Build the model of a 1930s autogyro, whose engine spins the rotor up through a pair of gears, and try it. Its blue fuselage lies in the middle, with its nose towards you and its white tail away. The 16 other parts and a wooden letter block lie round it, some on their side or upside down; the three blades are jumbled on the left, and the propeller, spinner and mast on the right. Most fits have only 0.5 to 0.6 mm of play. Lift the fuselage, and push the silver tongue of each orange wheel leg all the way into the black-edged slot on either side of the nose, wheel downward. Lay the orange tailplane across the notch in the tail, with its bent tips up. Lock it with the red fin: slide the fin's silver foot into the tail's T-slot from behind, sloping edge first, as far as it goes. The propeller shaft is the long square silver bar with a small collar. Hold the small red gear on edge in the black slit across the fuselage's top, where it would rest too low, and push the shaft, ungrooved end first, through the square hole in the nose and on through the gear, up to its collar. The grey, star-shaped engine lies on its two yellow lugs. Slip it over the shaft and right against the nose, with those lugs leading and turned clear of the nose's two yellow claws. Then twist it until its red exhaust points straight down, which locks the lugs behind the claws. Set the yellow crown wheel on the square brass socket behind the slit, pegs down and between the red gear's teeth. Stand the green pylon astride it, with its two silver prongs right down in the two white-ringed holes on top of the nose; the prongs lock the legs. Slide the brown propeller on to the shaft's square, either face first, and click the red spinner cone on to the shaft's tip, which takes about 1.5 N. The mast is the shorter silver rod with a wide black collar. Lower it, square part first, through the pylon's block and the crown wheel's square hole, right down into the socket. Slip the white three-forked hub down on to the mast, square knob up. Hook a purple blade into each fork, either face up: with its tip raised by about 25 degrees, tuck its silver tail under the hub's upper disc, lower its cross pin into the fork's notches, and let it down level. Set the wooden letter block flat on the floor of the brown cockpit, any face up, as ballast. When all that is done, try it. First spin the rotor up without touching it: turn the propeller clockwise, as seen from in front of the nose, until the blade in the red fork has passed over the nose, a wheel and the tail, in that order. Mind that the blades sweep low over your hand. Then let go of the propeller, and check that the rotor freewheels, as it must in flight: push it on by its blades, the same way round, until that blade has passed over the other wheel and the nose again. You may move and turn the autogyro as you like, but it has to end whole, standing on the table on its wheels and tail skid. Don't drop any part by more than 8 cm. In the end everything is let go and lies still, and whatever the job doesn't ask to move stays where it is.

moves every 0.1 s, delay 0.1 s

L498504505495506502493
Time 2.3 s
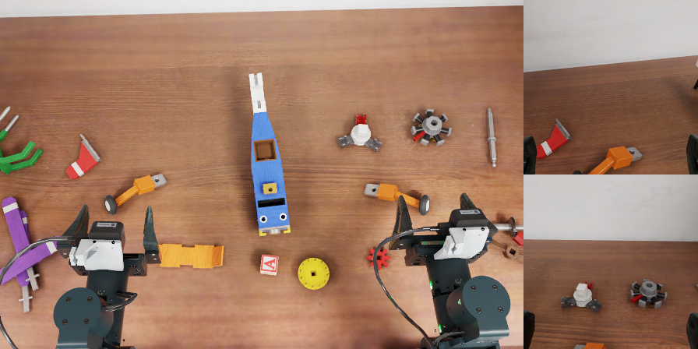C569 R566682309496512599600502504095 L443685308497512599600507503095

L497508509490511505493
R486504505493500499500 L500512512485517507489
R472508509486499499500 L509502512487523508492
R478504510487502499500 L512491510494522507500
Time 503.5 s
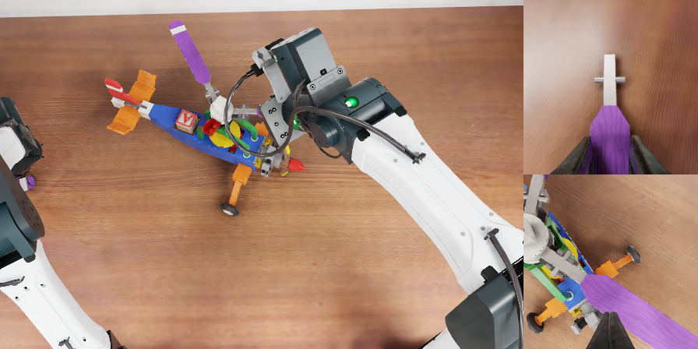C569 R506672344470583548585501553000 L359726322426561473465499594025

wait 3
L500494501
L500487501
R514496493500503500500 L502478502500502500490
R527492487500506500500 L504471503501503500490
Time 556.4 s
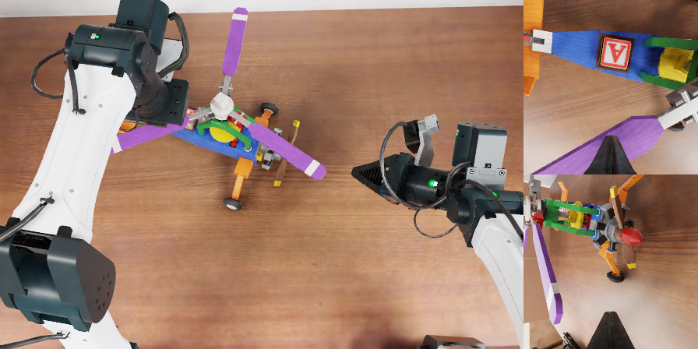C569 R538685322422550538554584500000 L461679343502598521599501486000

L499486502506500500500
L499486502506500500500
L499486502505500500500
L499488500504500500500
L499492501503500500500
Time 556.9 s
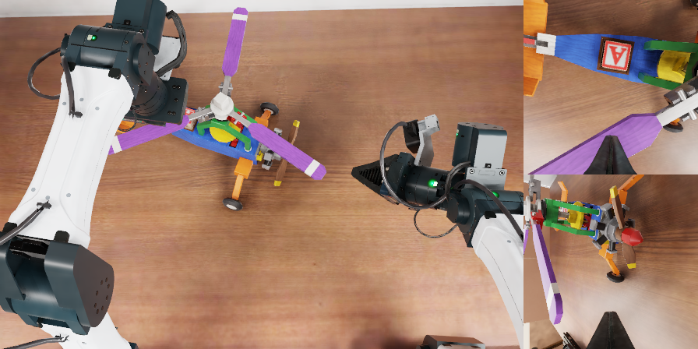C569 R538685322422550538554584500000 L461677343503597523599501486000

L499495502
L499497502
L500499502
L500499501
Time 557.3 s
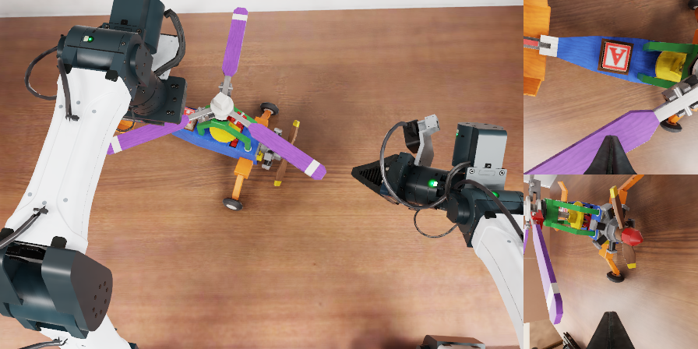C569 R538685322422550538554584500000 L461676343503597525599501486000

hold
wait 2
L488489505500497500500
L476479509500493500500
L474496512501493500500
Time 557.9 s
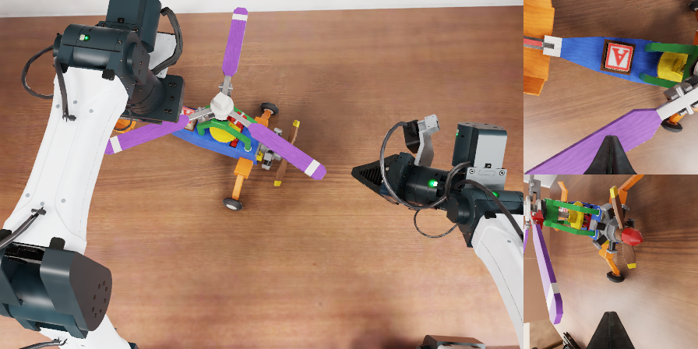C569 R538685322422550538554584500000 L459673343503596526599501488000

L481527513499494501500
L491538505494498501500
L497540496492499501500
L499538498495500501500
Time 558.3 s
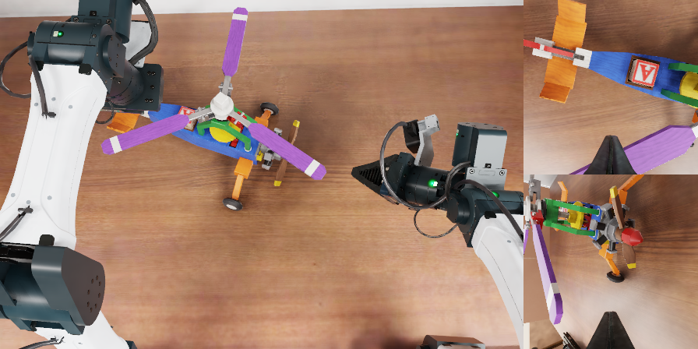C569 R538685322422550538554584500000 L453674347501595530600501494000

L501539489494500501500
L502531482495501501500
L505517473497502501500
L508507467498503500500
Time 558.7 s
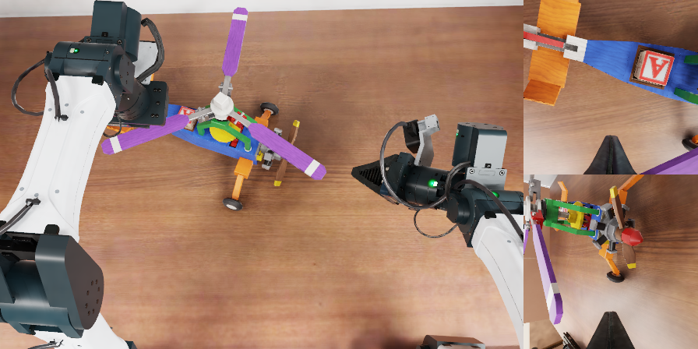C569 R538685322422550538554584500000 L453685345501596527600501494000

L513503464499505500500
L520504464499507500500
L524507466498509501500
L526508467497510501500
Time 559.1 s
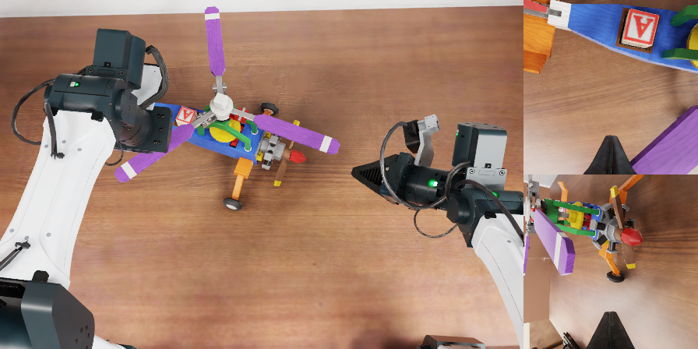C569 R538685322422550538554584500000 L456684334502596528599501490000

L522508474497508501500
L518508480497507501500
L516509484497506501500
L516509484497506501500
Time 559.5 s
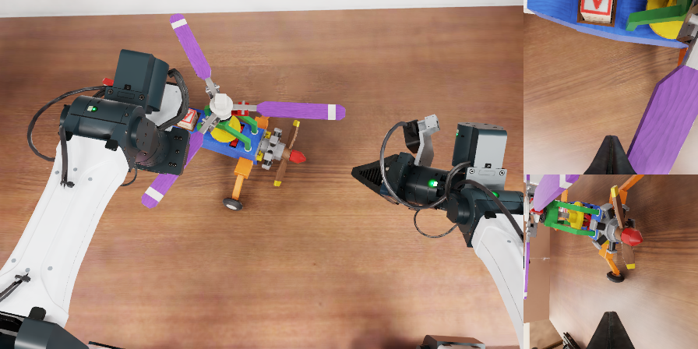C569 R538685322422550538554584500000 L463683327505596528598501481000

L516508485497506501500
L516507486497506501500
L514498487497506501500
L512490488497505501500
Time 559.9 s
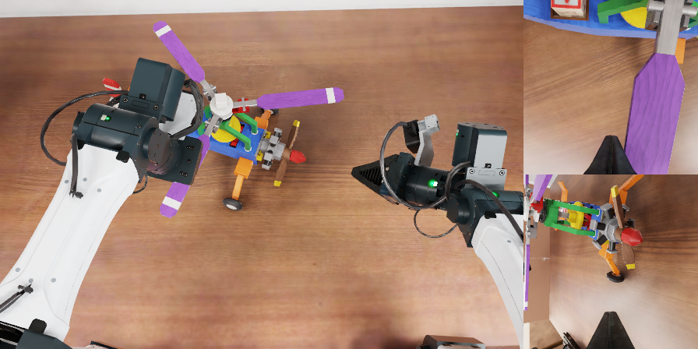C569 R538685322422550538554584500000 L468683324507596528597501475000

L508477491498503501500
L506465499
L505474502
L504489502
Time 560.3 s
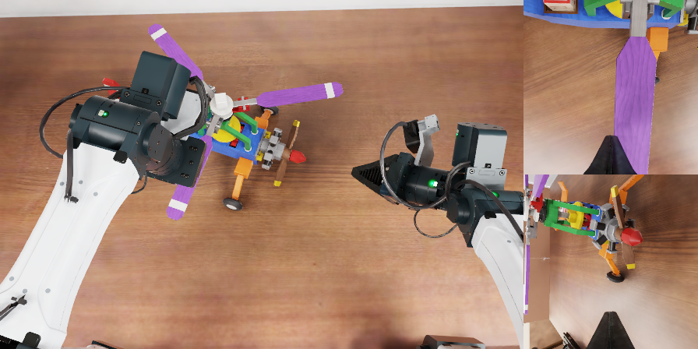C569 R538685322422550538554584500000 L469674322507596527596501472000

L503500499
L503502498
L503502499
L503502499
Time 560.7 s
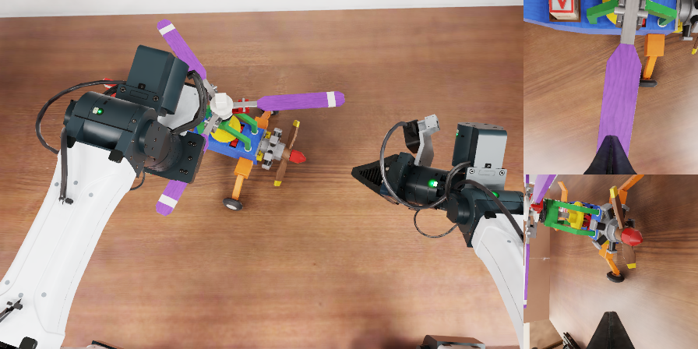C569 R538685322422550538554584500000 L469674321507596527596501472000

L503502500
L502503501
L501503501
L500503501
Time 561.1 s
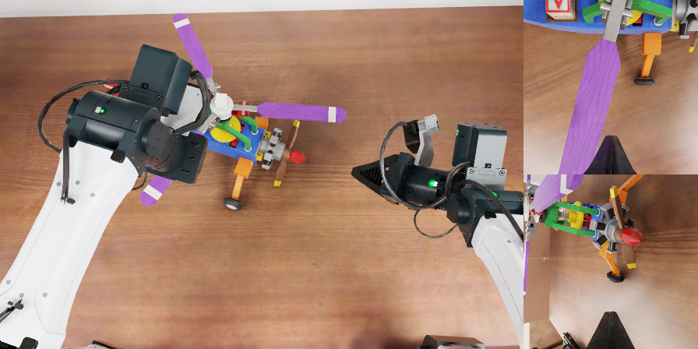C569 R538685322422550538554584500000 L470674321507596526596501471000

hold
hold
hold
hold
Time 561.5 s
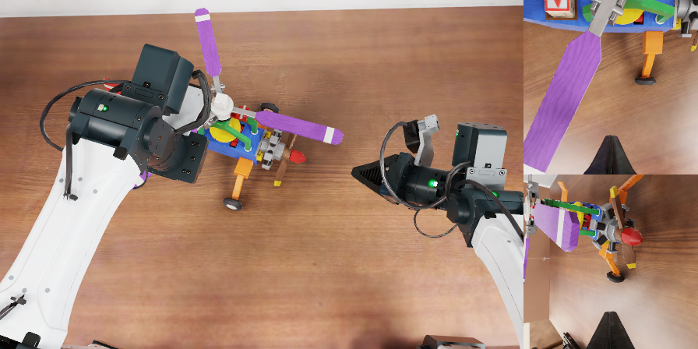C569 R538685322422550538554584500000 L470674322507596526596501471000

hold
hold
hold
hold
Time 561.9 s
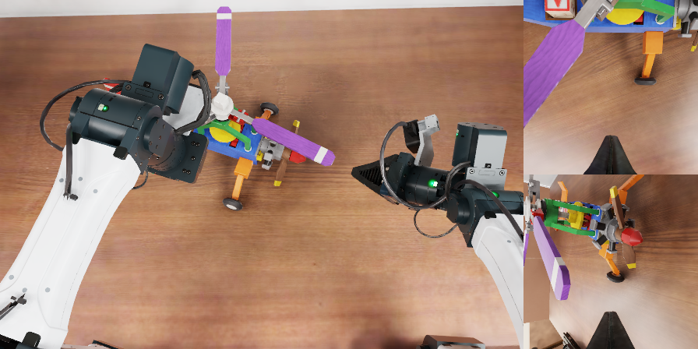C569 R538685322422550538554584500000 L470674322507596525596501471000

hold
hold
hold
hold
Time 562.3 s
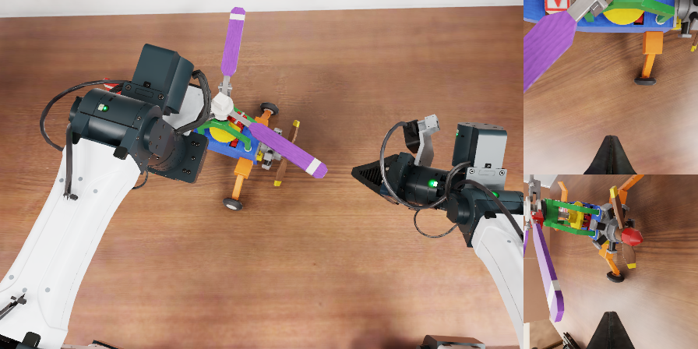C569 R538685322422550538554584500000 L470674322507596525596501471000

hold
hold
L494490513500497500500
L487480526500494500500
L484486535501493500500
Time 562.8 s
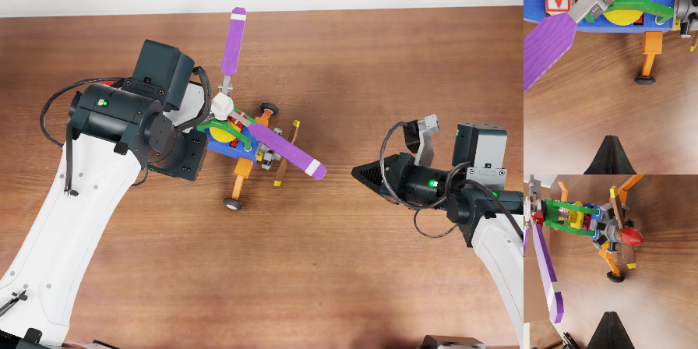C569 R538685322422550538554584500000 L470671325506597525596501473000

L482497534501493500500
L485505526499494500500
L488505519499496500500
L490506514500496500500
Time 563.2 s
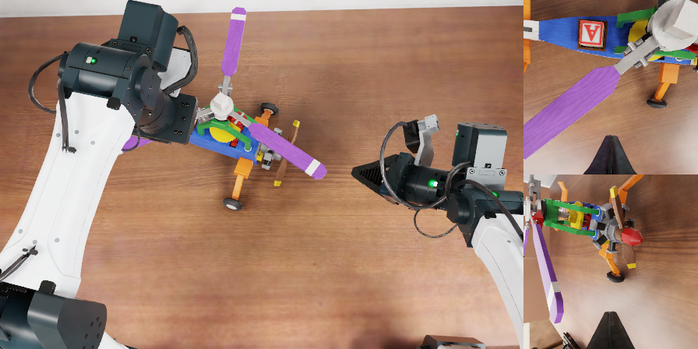C569 R538685322422550538554584500000 L466671334504597526598501479000

L491507511
L492507510
L493508510500498500500
L493508509
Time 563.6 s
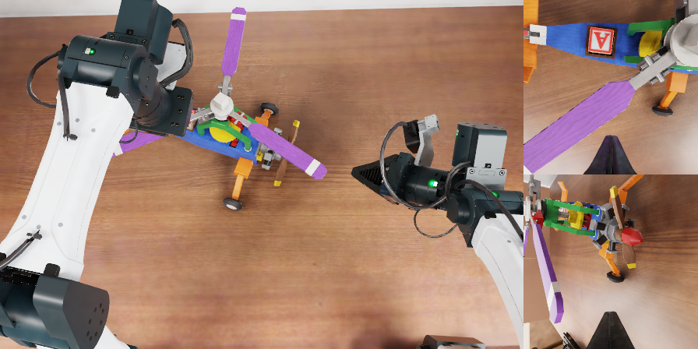C569 R538685322422550538554584500000 L464673337503597525598501482000

L494507510501498500500
L493506510501497499500
L493506509
L494505506
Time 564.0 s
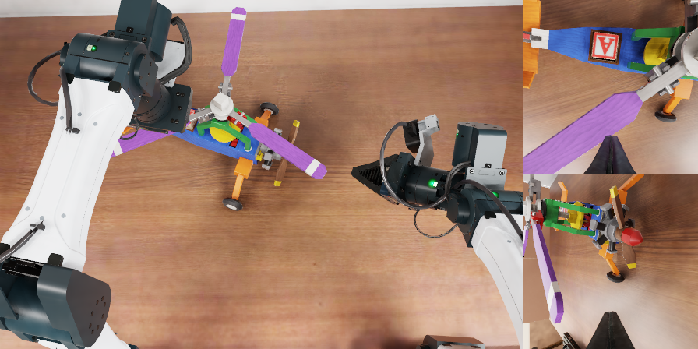C569 R538685322422550538554584500000 L463674339503597525599501483000

L496503505
L497502504
L497501504
L497501503
L497502503
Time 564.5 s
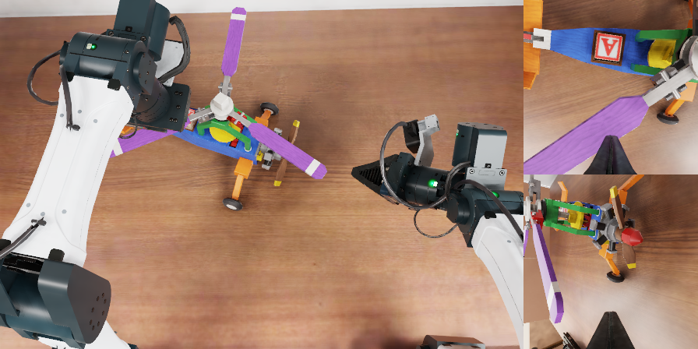C569 R538685322422550538554584500000 L462675340503597525599501484000

L497502502
L498502501
L499502499
L500502499
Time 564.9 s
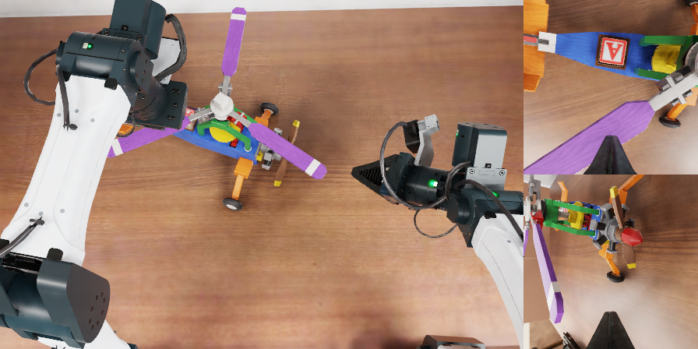C569 R538685322422550538554584500000 L461675341503597526599501485000

L500502499
L500502499
L500502499
L500502499
L500502499
L500502499
L500502499
L488491506500497500500
L476481513500493500500
L474493516501492501500
L479510516503494501500
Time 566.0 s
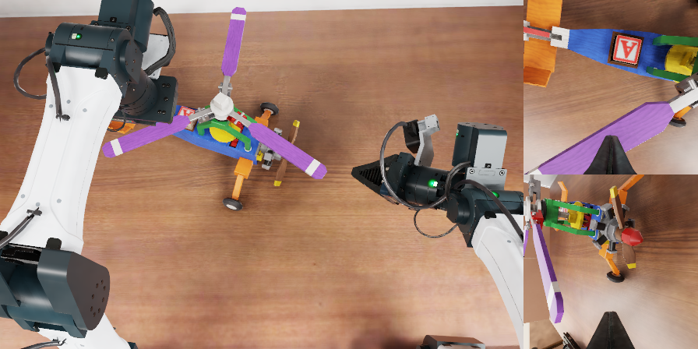C569 R538685322422550538554584500000 L456674342501597524600501490000

L490514509502497501500
L494522500
L498522500
L499522492
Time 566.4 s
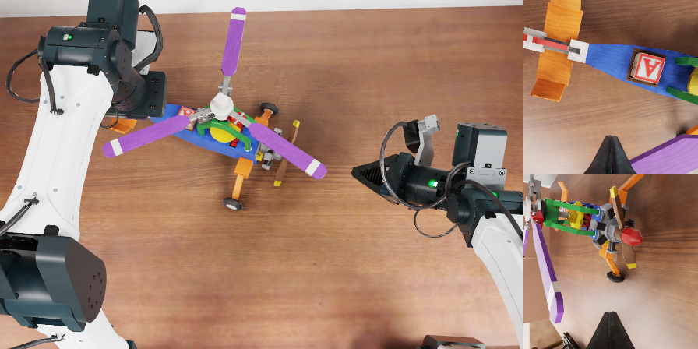C569 R538685322422550538554584500000 L453680346501597526600501494000

L500517486
L504504476501502500500
L508490471504503500500
L513482469505505500500
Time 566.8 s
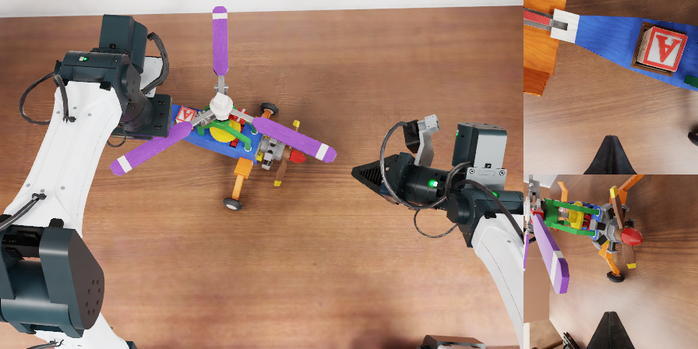C569 R538685322422550538554584500000 L453690341500598521600501494000

L518483468505507500500
L523487469504509500500
L525490471504510500500
L523490478504509500500
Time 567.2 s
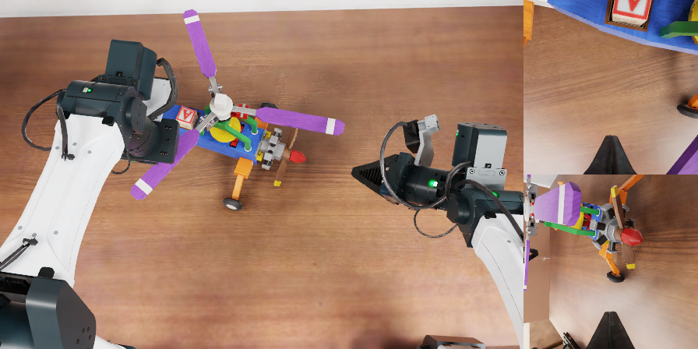C569 R538685322422550538554584500000 L458688331502597523599501487000

L519490483503507500500
L516491487503506500500
L516491487503506500500
L517490488503507500500
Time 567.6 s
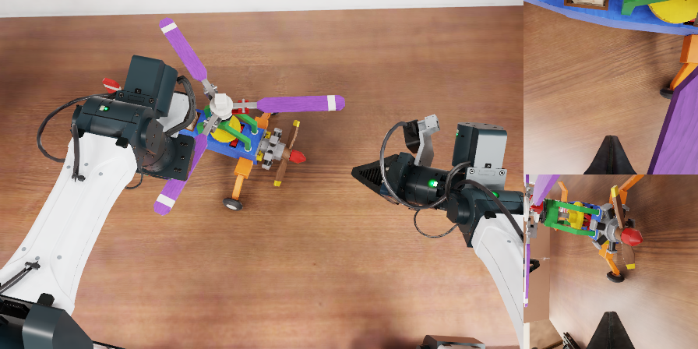C569 R538685322422550538554584500000 L464688325504597523598501479000

L517489489504507500500
L514481490503506500500
L511472491503505500500
L507460495504503500500
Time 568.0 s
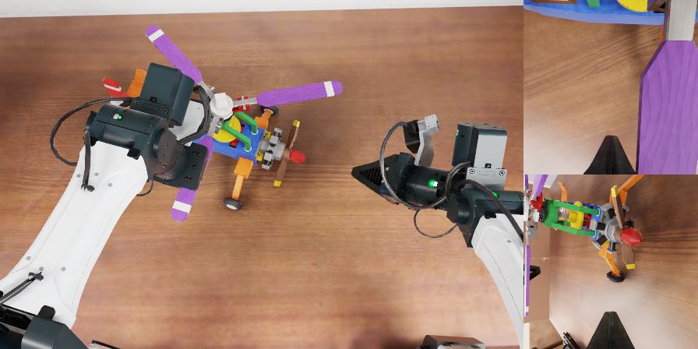C569 R538685322422550538554584500000 L468688322505598521596501473000

L506448503507502499500
L505458505507501499500
L504472504506501499500
L503485501504501499500
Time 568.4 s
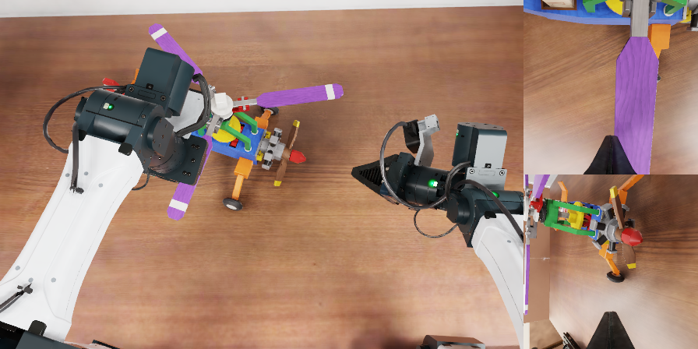C569 R538685322422550538554584500000 L469678321506597522596501472000

L503487500504501500500
L503487500504501500500
L503487501504501500500
L502487501504501499500
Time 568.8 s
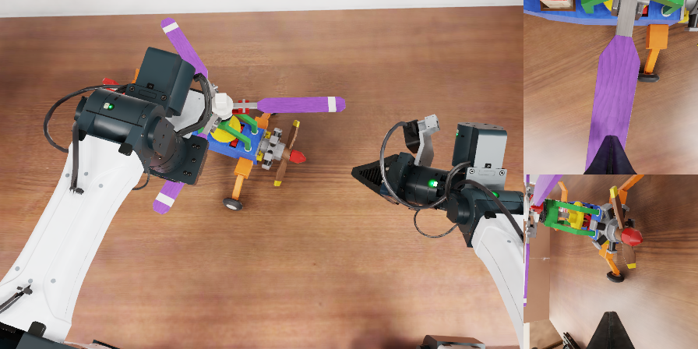C569 R538685322422550538554584500000 L470677321506597522596501471000

L501490500503500499500
L500493499
L500496499
hold
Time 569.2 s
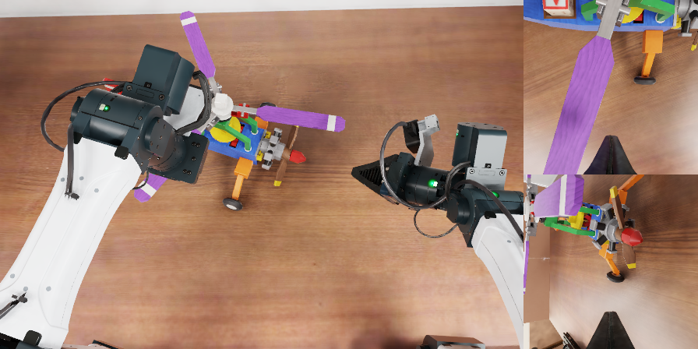C569 R538685322422550538554584500000 L470675321507597525596501471000

hold
hold
hold
hold
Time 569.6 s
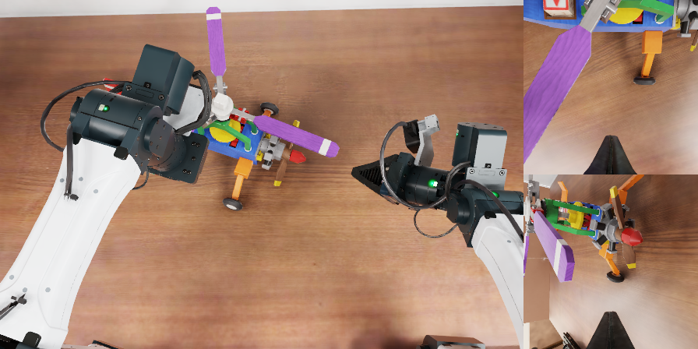C569 R538685322422550538554584500000 L470675321507597525596501471000

hold
hold
hold
hold
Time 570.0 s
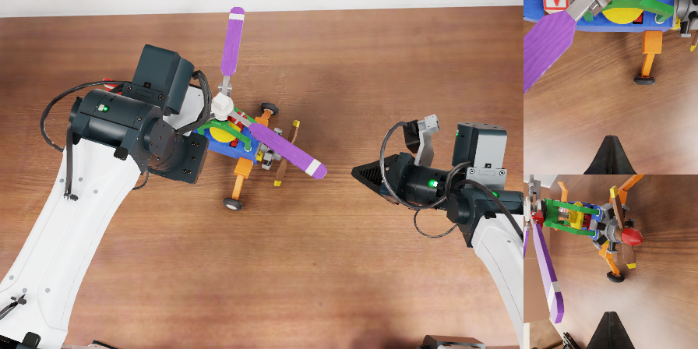C569 R538685322422550538554584500000 L470674321507597525596501471000

hold
hold
hold
hold
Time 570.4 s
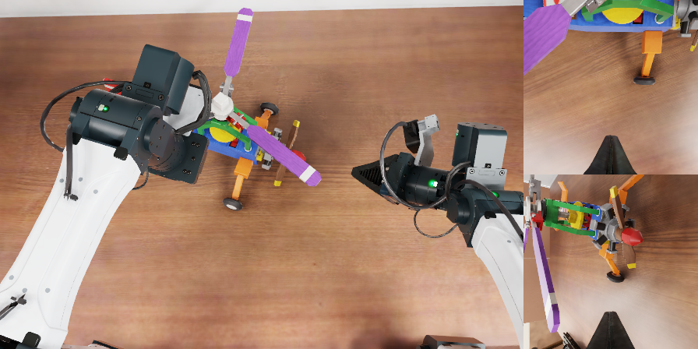C569 R538685322422550538554584500000 L470674321507597525596501471000

L488490514500496500500
L476479527500491500500
L471486539500489500500
L472503537498489500500
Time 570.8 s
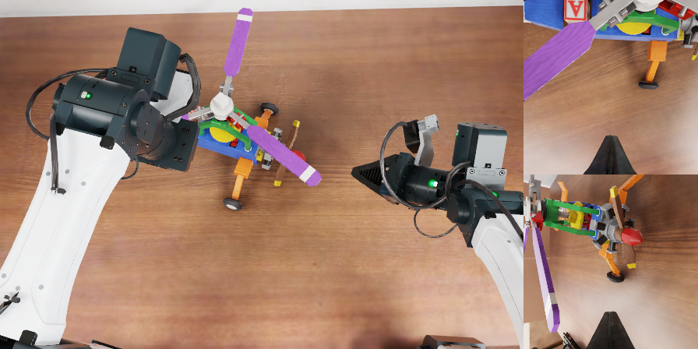C569 R538685322422550538554584500000 L466668326506596528597501477000

L476515530496492501500
L482514522496494501500
L485514518497495500500
L488515515498496500500
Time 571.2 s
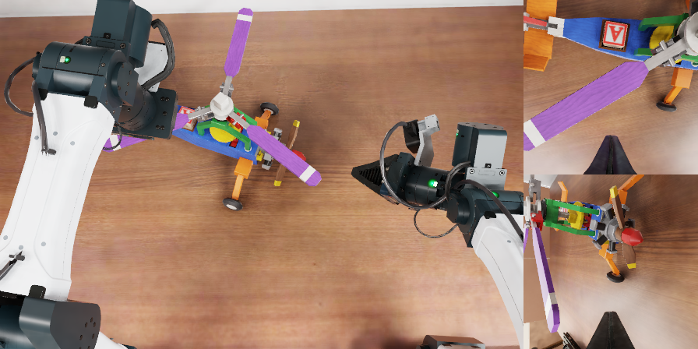C569 R538685322422550538554584500000 L459668334503596528599501486000

L489517514498497500500
L491517514498497500500
L491518512497498500500
L492518511497498500500
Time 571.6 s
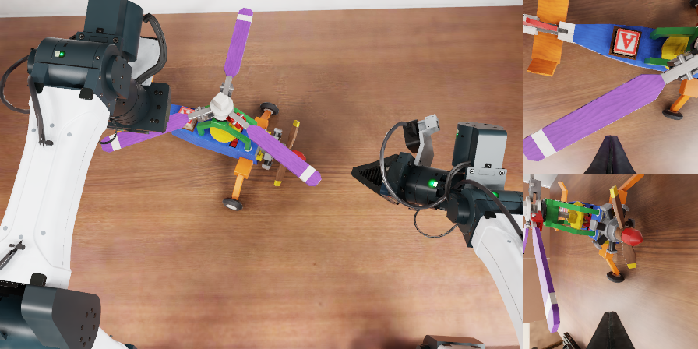C569 R538685322422550538554584500000 L457670337502596528599501490000

L492517511497498500500
L492517511497498500500
L493517510497498500500
L495514509
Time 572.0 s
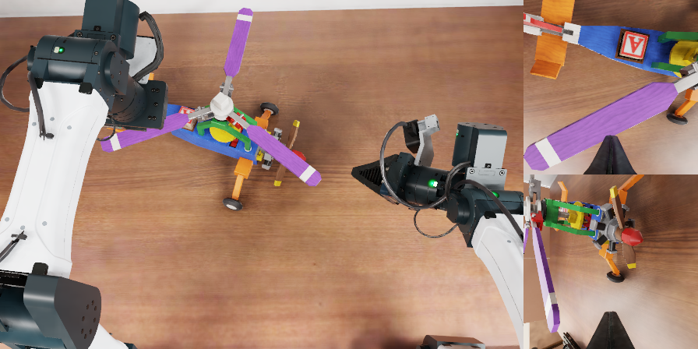C569 R538685322422550538554584500000 L455672339501596527600501492000

L496512507
L496512506
L496512506
L496512506
L497511504
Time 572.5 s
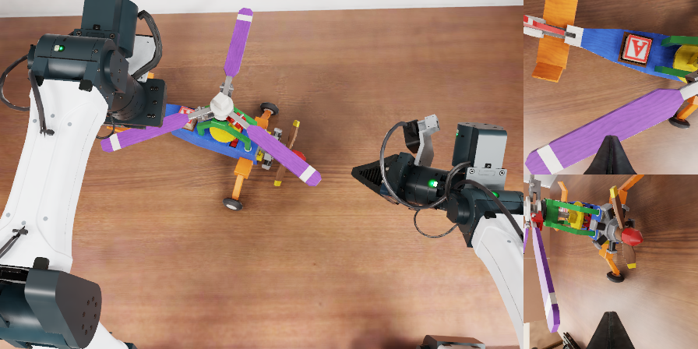C569 R538685322422550538554584500000 L454673340501596527600501492000

L499507502
L500503500
hold
hold
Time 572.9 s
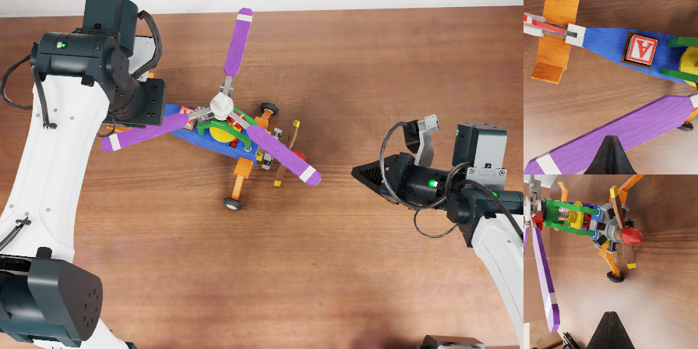C569 R538685322422550538554584500000 L454675341501597526600501493000

L507490510506502500500
L514478521512503499500
L518492524514504499500
L519510523514505499500
L514520507506504500500
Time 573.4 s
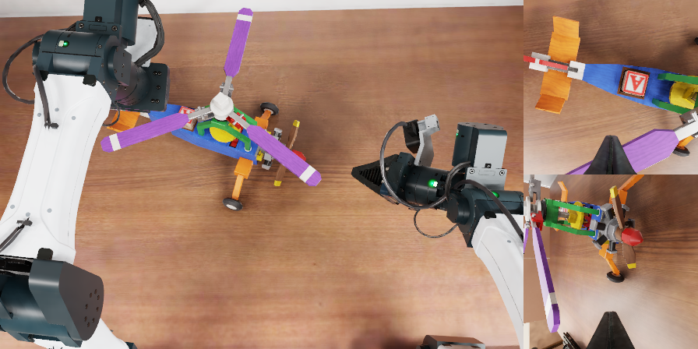C569 R538685322422550538554584500000 L457673352503591542600500491000

L508522494
L506516495
L506517490
L506516485
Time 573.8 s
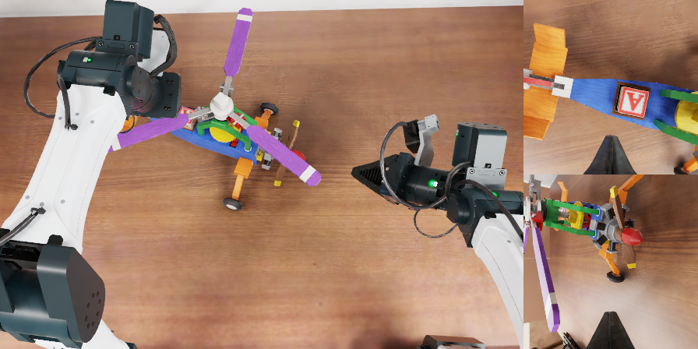C569 R538685322422550538554584500000 L458683352504591541600500490000

L507505474502503500500
L509496468502504500500
L514490463502506500500
L518489463503507500500
